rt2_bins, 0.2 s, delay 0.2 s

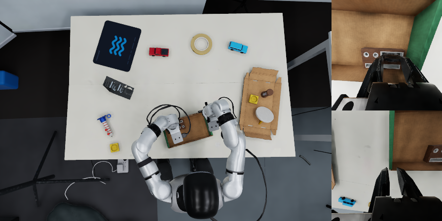R 325 -96 82, 0 -3 -100, -23 97 -3, 19. L 257 74 33, -18 -5 -98, -31 95 1, 36. Camera 224 109 1222, 11 0 -99, -4 -100 0

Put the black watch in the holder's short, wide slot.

0 128 128 128 128 128 128 139 128 128 128 128 128 127 101
